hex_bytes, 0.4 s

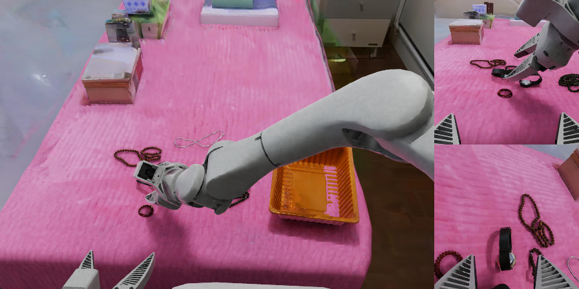R -168 735 635, -42 67 62, 35 -51 79, 72. L -207 701 403, 7 39 92, 100 -3 -7, 119. Camera 805, -1 69 73, 100 2 0

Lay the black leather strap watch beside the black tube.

7F97EF92380C7EF7F58D9800800800800800800028
